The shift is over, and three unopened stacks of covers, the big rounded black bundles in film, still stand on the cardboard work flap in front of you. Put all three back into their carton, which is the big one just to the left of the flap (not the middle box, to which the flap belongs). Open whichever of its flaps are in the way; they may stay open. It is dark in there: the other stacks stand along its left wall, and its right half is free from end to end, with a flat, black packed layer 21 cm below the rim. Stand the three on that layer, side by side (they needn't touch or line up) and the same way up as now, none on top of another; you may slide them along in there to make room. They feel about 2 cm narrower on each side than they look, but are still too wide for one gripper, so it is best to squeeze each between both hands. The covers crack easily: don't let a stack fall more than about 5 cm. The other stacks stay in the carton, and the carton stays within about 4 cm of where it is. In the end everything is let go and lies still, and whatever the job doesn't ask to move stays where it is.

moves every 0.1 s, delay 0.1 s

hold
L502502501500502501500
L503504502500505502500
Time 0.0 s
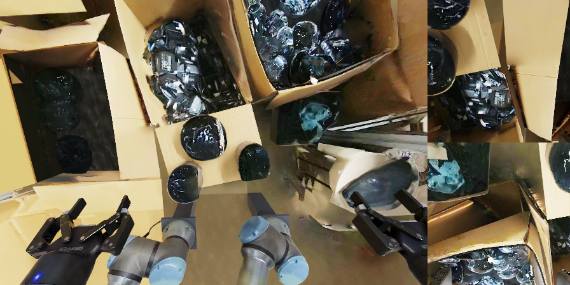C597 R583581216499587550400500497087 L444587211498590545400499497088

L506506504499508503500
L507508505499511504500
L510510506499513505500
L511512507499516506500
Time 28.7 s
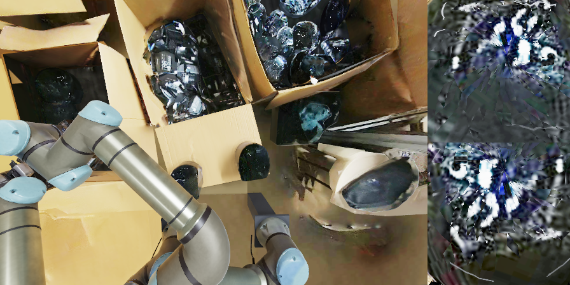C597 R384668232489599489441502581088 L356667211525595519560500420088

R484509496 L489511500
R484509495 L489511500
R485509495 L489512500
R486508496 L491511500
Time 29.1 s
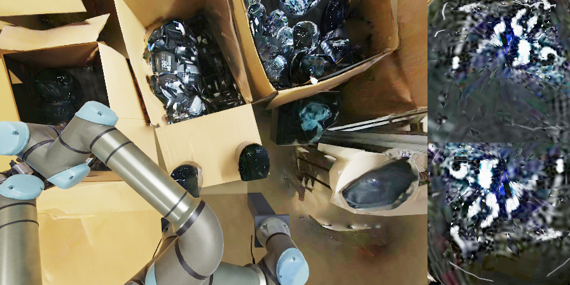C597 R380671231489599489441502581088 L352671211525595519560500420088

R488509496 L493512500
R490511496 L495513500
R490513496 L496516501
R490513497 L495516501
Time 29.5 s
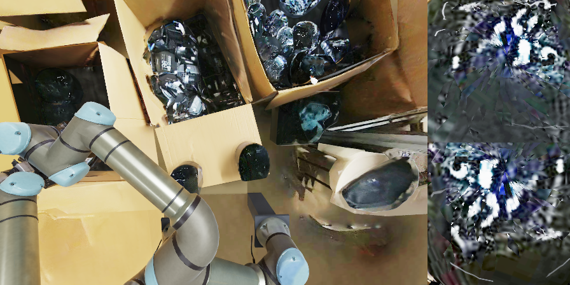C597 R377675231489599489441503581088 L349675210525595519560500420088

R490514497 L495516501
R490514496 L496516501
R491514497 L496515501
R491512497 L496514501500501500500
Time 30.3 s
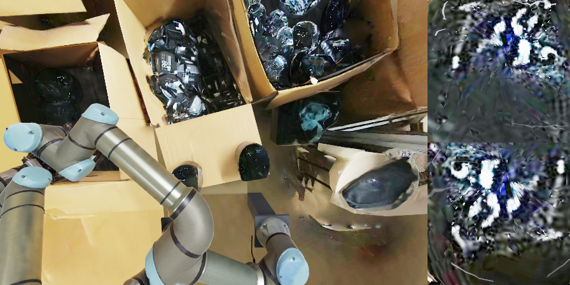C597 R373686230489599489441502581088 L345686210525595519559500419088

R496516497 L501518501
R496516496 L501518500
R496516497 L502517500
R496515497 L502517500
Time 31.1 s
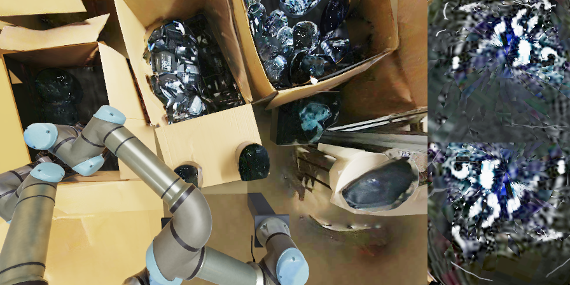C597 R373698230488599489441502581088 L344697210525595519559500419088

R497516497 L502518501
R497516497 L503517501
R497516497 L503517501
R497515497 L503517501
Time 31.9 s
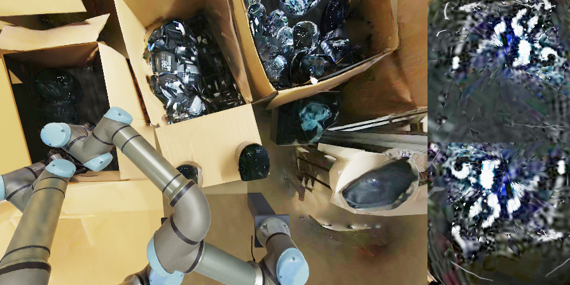C597 R373710230489599489441502581088 L344709210525595518559500419088

R497514497 L502517501
R497514497 L502516501
R497512497 L502514501
R497511498 L502513501
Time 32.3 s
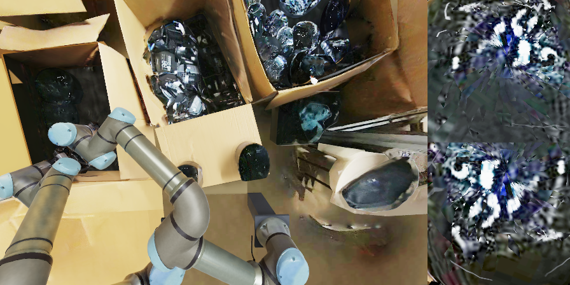C597 R373715230489599489441502581088 L344715209525595518559500419088

R497509498 L502511502
R497506498 L502508502
R497505498 L502507502
R497506498 L502508502
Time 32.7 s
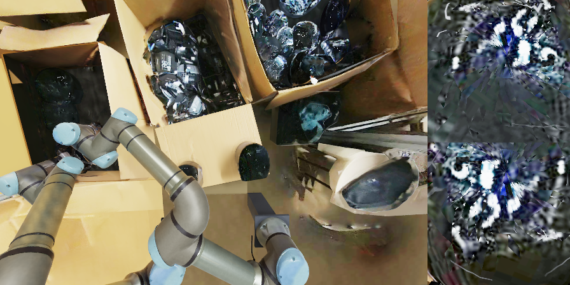C597 R373719230489599489441502581088 L344718209525595518559500419088

R497506498 L502509502
R497505498 L502508502
R497504498 L502506502
R497505498 L502506502
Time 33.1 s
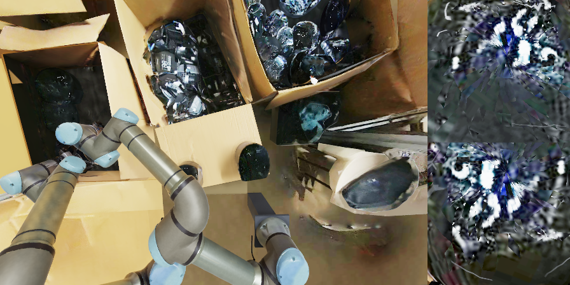C597 R373721230489599489441502581088 L344721209525595518559500419088

R497504498 L502506502
R497503498 L502506502
R497502498 L502505502
R497502498 L502504502
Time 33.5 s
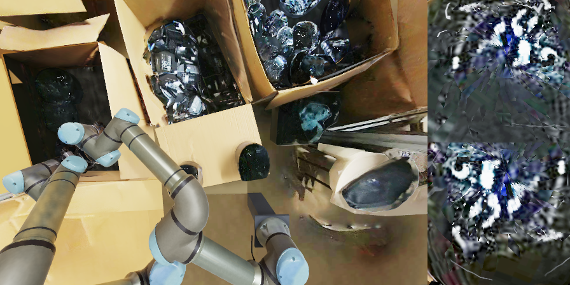C597 R373723230489599489441502581088 L344723209525595518559500419088

R497502498 L502504502
R497502498 L502503502
R497501498 L502503502
R497501498 L502503502
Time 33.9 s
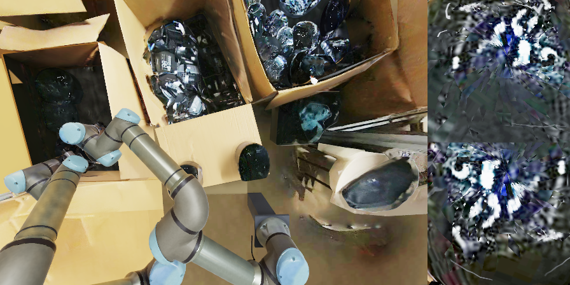C597 R373724230489599489441502581088 L344724209525595518559500419088

R497501498 L502504502
R497502498 L502504502
R497501498 L502503502
R497501498 L502503502
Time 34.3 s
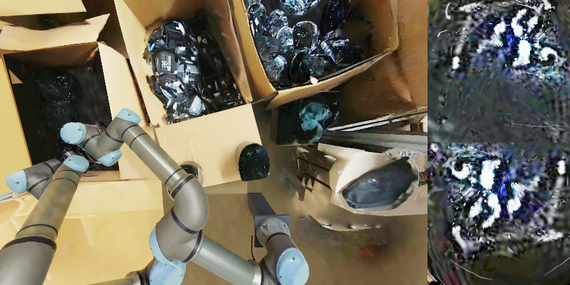C597 R373725230489599489441502581088 L344725209525595518559500419088

R497501498 L502503502
R497502498 L502504502
R497501498 L502503502
R497500498 L502502502
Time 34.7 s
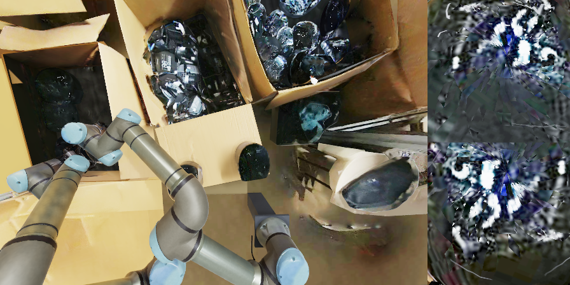C597 R373726230489599489441502581088 L344726209525595518559500419088

R497499498 L502501502
R497499498 L502501502
R497499498 L502501502
R497499498 L502501502
R497499498 L502501502
R497499498 L502501502
R497498498 L502501502
R497498498 L502501502
R497498498 L502501502
R497498498 L502501502
R497498498 L502501502
R497498498 L502501502
R500494501500501501500 L501501499499499500500
R504491504 L499502496498497501500
R507487507 L497503493498495501500
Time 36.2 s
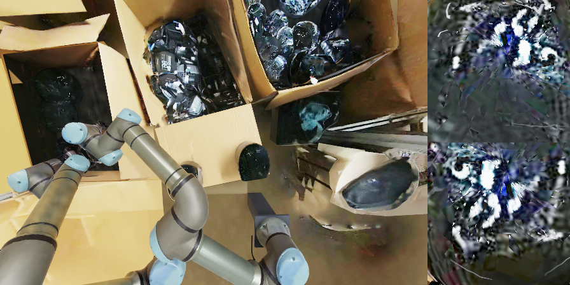C597 R373727230488599489441502581088 L344726209525595518560500420088

R505488507 L497502495499496501500
R502486505500500502500 L499501496499496501500
R500484504 L502501497498495501500
R500480505 L503500497497493502500
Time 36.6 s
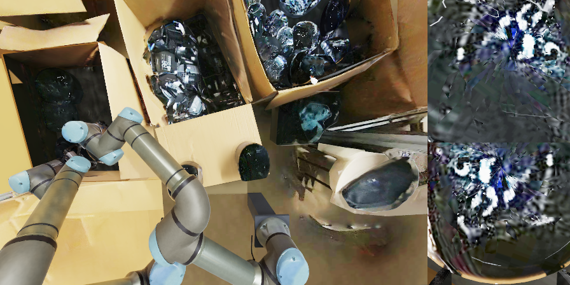C597 R375723231487598488442502581088 L343727207523596518564499423088

R500481505 L502499498497493502500
R500480505500500501500 L502499498498494502500
R499479506 L502499498498494501500
R500482505500500502500 L503499498498495501500
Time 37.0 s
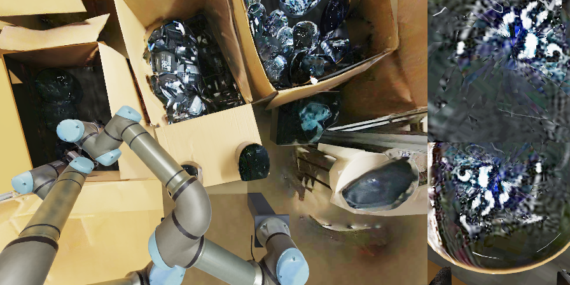C597 R375717232486598488442502581088 L344727206520597517570498429088

R500483504500500501494 L502499499498495501500
R501481504501500501494 L502499499498495501500
R501480505501500501494 L503499500498494501500
R502480505 L503499499498494501500
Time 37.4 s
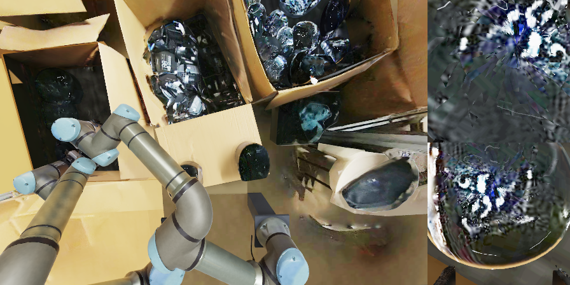C597 R375712233485598488442501581082 L345727205518597515575497434088

R502481505 L503499500499494502500
R502480505 L503499499499495502500
R502480505 L504499500498495501500
R501484505500500501500 L503499500498496501500
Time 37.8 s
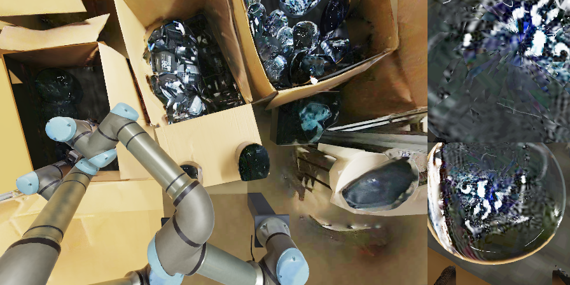C597 R376706235485598488442501581082 L346727205515598515580497440088

R501484505500500501486 L503499500499495501500
R502483505500500501486 L502499500500496501500
R504480505500500500486 L503499501499495501500
R504479505 L503499501499495501500
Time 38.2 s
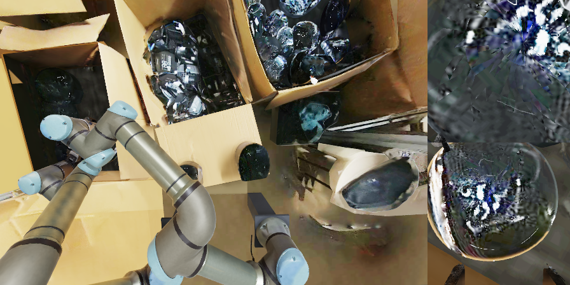C597 R376701236484598488442500581068 L347727204514598514583496445088

R504481505 L504499501499495501500
R503480506 L503499501499495500500
R503480506 L504499501499495501500
R503480505 L503499501499495501500
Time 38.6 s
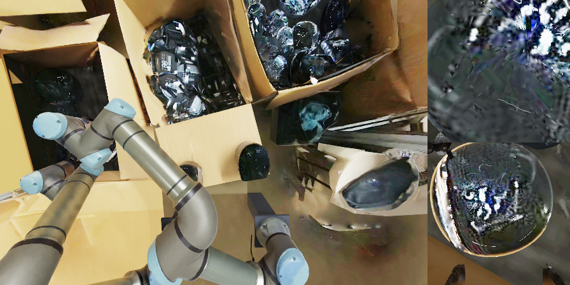C597 R378696237485598488442501581068 L348727205513598514587496450088

R502485504 L503499501500497501500
R503485504500500501486 L502499501500497500500
R503484505500500501486 L503499501499496501500
R504480505500500501486 L504499501499495501500
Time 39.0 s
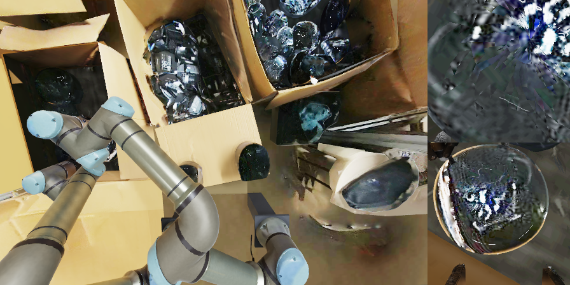C597 R379691238484598488442501581061 L349727204511598514589496455088

R504481505 L504499501499495501500
R504480505 L504499501500495500500
R504481505 L503499501499495501500
R503480505 L503499501499495501500
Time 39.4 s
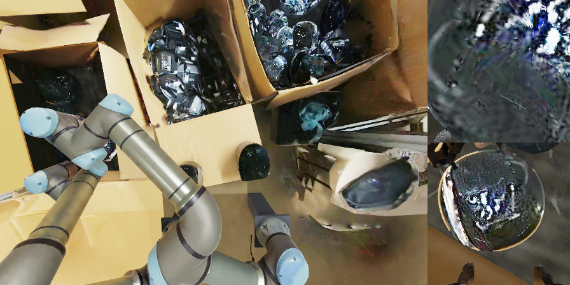C597 R380685239484598488442501581053 L350727204510599514592496461088

R503479506 L503499501499495501500
R502484504 L503499501500496500500
R505486504501500500492 L503499504500496501500
R508486503501500500492 L503499508500495501500
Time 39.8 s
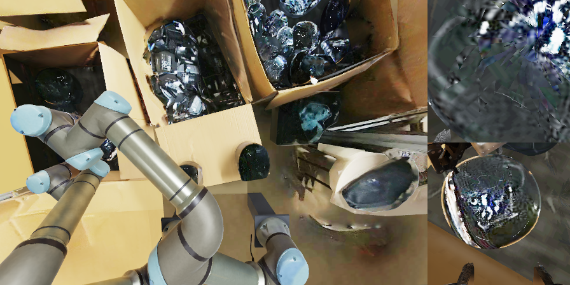C597 R381680240484598488442501581053 L351727205509599513594496467088

R511484504501500500492 L504500510500494501500
R511484504 L504500510500494500500
R511484504 L504500510500494500500
R511484504 L504501509500494500500
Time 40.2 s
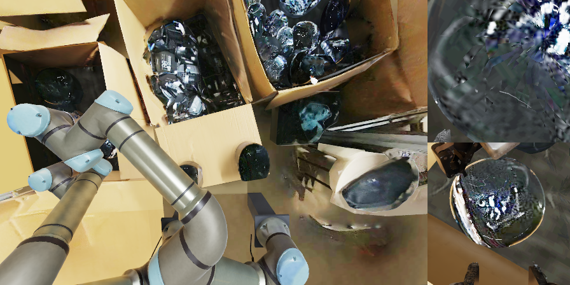C597 R384676241484598488442500581045 L352727208508599514596496474088

R511484504 L504501510500494500500
R509487504 L503501508500496500500
R511490503 L503501511500496500500
R513492502 L502502514500496500500
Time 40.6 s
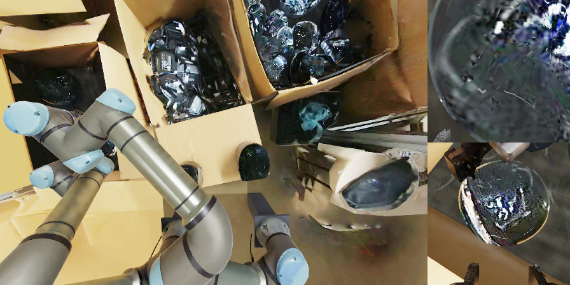C597 R388672242484598488442500581045 L354727211507599515598496480088

R516492502 L502502518501495500500
R515492502 L502502517501495500500
R515492502 L502501517501495500500
R515492502 L502501518501495501500
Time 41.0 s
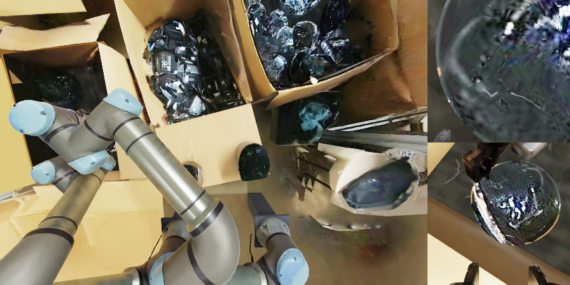C597 R393670242484598488442500581045 L354728216506598516599496486088

R516491502 L502501518501496501500
R515492502 L503502516501496500500
R515492501 L502501516501497500500
R514493502 L501501516501497500500
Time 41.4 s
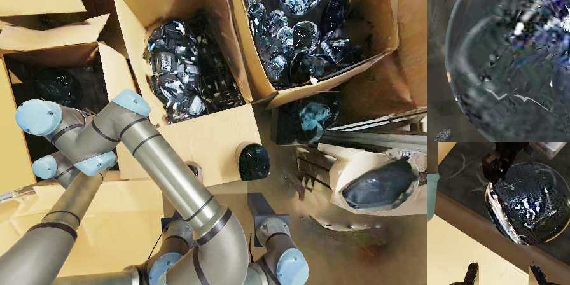C597 R399668242484598488442500581045 L355728222505598518600496492088

R515492502 L500501518
R515492502 L500501518500498500500
R515492501 L502501518
R515493501 L502501518500498500500
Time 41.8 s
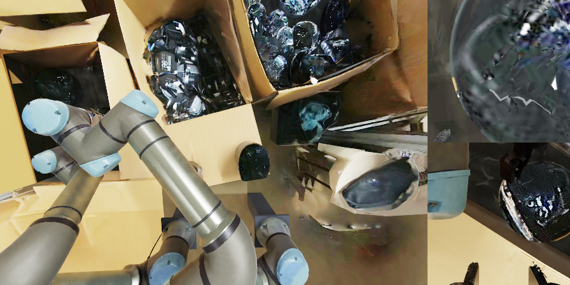C597 R404666242484598488442500581045 L354728228504598518600497494088

R515493502 L503502518501498500500
R500500500 L500500500500500500500
R500500500 L500500500
R498501500
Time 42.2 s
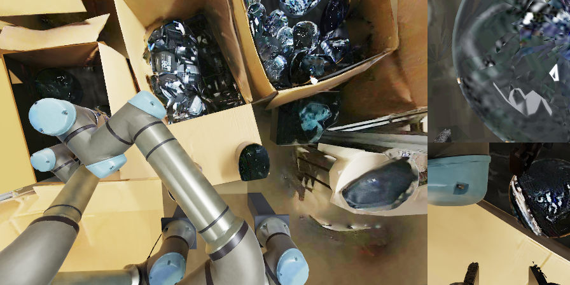C597 R407666242484598489442500581045 L353728229504598518600497495087

R504499500 L500501498
R500497502
R500497501
R500497501
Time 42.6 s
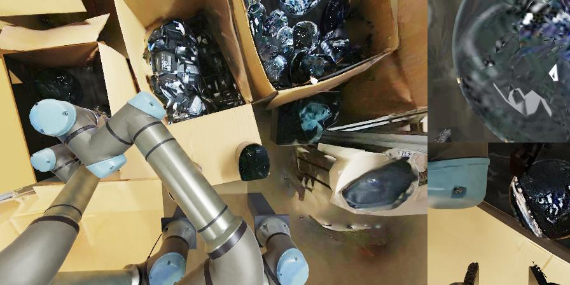C597 R407666242484598488442500581045 L353728229504598519600497495087

R500498501
hold
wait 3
R506497500 L501499494499500500500
R511494500 L503499489498499500500
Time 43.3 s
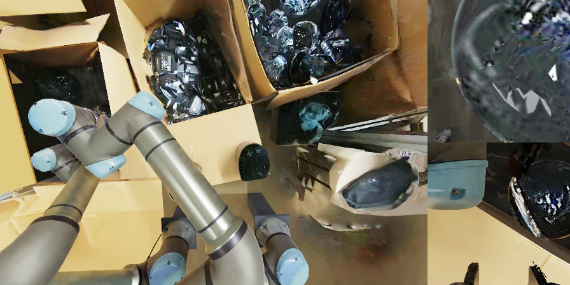C597 R407665243484598489442500581045 L354728229504598518600497495087

R515491500 L504498485
R511493500 L502497489499499500500
R511494500 L504496493499498500500
R512495500 L508497495
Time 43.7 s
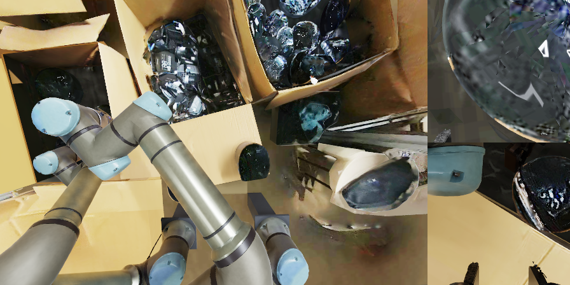C597 R412663243484598489442500581045 L355728224504599516600496496087

R515494500 L511497495499497500500
R515493500 L511498496
R511495500 L508497498
R511495500 L510498499501498500500
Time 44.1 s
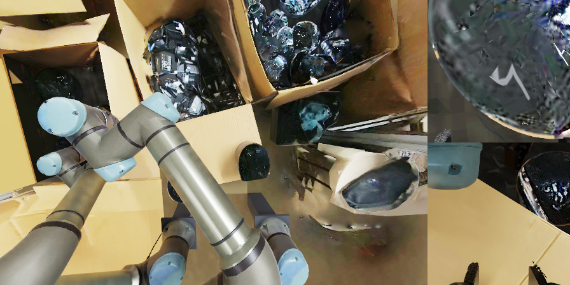C597 R417660243484598489442500581045 L359728222504599515600496499087

R513496500 L511497501
R516495501 L514498501500497500500
R516495501 L514498502500497500500
R512496500 L512498501
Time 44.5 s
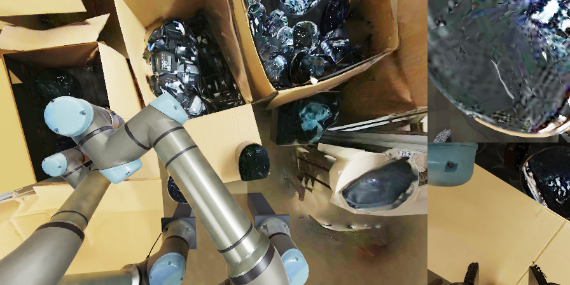C597 R422659243484598489442500581045 L364728222504599515600496502087

R512495500 L508498505
R513496500 L504498509501499500500
R516495500 L503499512
R513496500 L503500510
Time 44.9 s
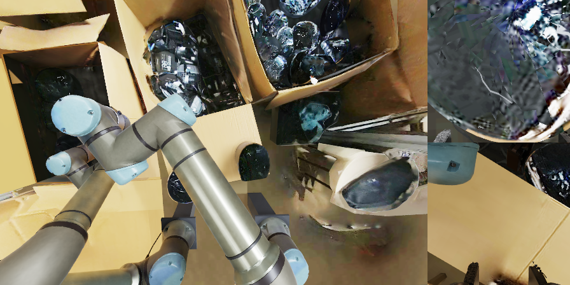C597 R426657243484598489442500581045 L367728224503599516600496504087

R513495500 L502500511501499500500
R513495500 L500500513
R514495500 L499500514501498500500
R512496501 L497500513
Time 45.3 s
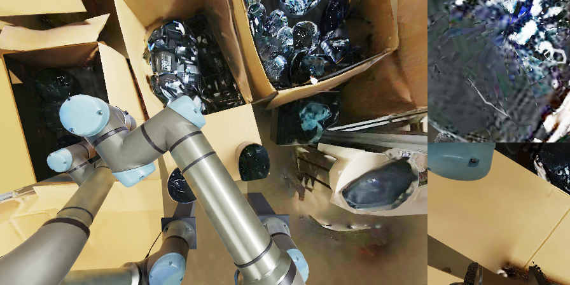C597 R431656243484598489442500581045 L367728228503599517600496506087

R512497500 L496500511
R511497500 L495500511501500500500
R510497500 L495500510
R510497501 L495500511501499500500
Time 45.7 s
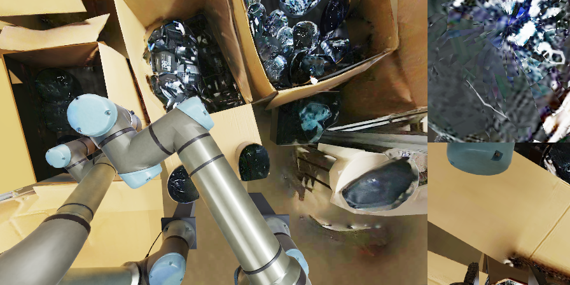C597 R435654243484598489442500581045 L366728231503598517600496507087

R510497500 L494500511
R510497500 L495500510
R509497499 L495499510
R507498499 L497499507
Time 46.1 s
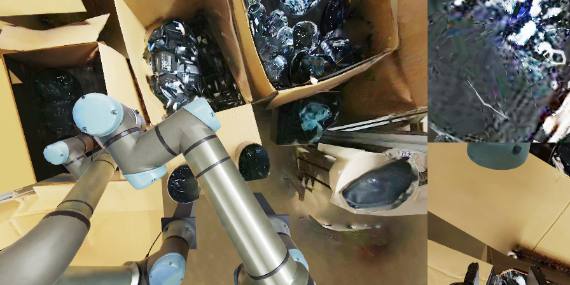C597 R439653244484598489442500581045 L364728235503598518600496507087

R506498499 L496499507501499501500
R506498500 L497500506
R507498500 L496500507
R507499500 L497500507
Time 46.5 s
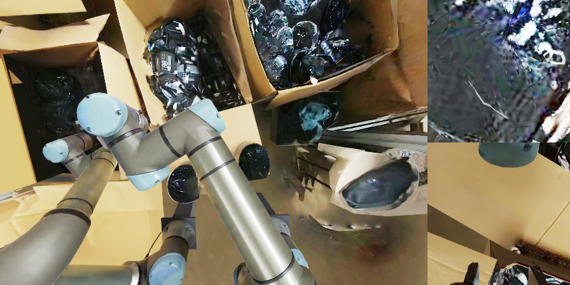C597 R441652243484598489442500581045 L363728237502598518600496508087

R506499500 L497500506
R506499500 L497499506
R505498500 L497499505
R505499499 L497499505
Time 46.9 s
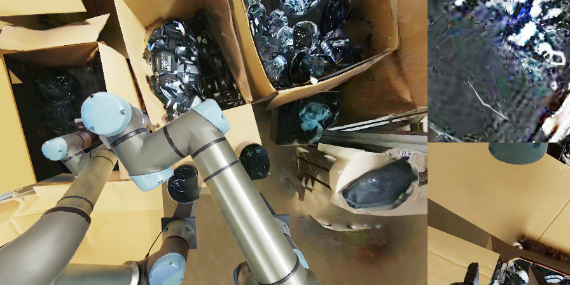C597 R443652244484598489442500581045 L362728239502598518600496508087

R504499499 L497500505
R504500499 L498500504
R504499500 L498500504500499500500
R503499500 L498499503
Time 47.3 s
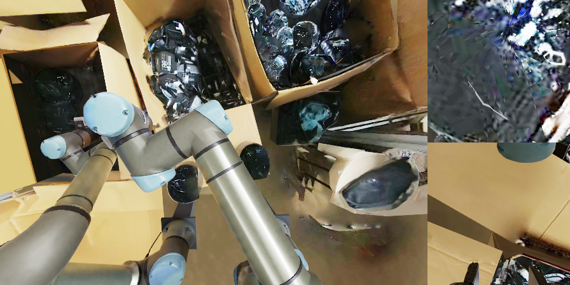C597 R445651243484598489442500581045 L361728240502598518600496508087

R503499500 L498499504
R503500500 L498499503
R503500500 L498499504
R503500500 L498500503
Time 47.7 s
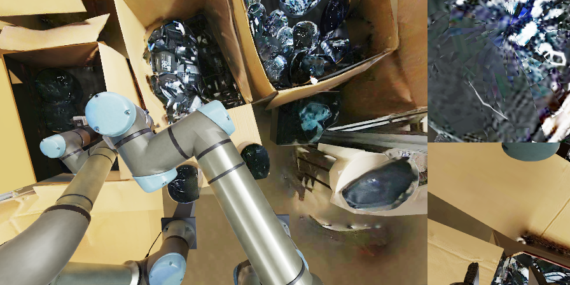C597 R445651244484598489442500581045 L361728241502598518600496509087

R503500499 L498500503
R503499499 L499500503
R503499500 L498499504
R503499500 L498499504
